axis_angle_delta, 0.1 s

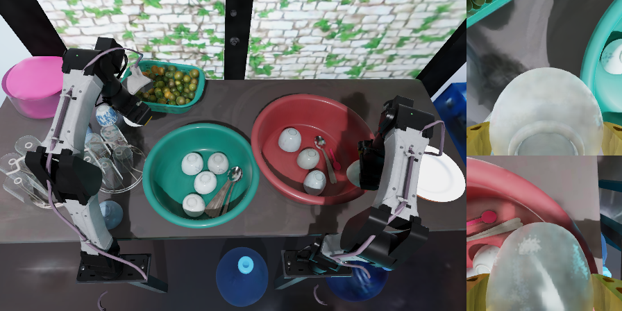R 206 -420 221, 4 -12 -99, -98 19 -6, 70. L 404 243 243, 23 -12 -97, -58 -81 -4, 77. Camera -130 -28 891, 50 -3 -86, -3 -100 2

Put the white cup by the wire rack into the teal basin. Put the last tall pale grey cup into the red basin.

right position: 3.9 6.5 -2.6; rotation: 0.11 0.16 0.98 15.9; gripper: 4.4
left position: -6.4 -4.9 -1.5; rotation: -0.01 0.12 -0.99 24.7; gripper: 4.9
